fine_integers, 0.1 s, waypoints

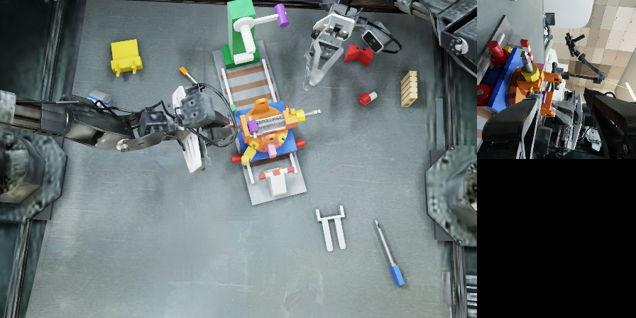R 169 -113 152, -95 23 -20, -21 -5 98, 44. L 87 23 114, 25 -85 -47, 96 29 -2, 0. Camera -184 7 948, 25 1 -97, 5 -100 1
16899,-11332,15185,13025,-14999,-13290,4368,8651,2345,11424,12755,17378,-7896,0

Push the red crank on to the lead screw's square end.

16952,-11584,15452,13016,-15080,-13287,4446,8618,2403,11400,12778,17350,-7911,0
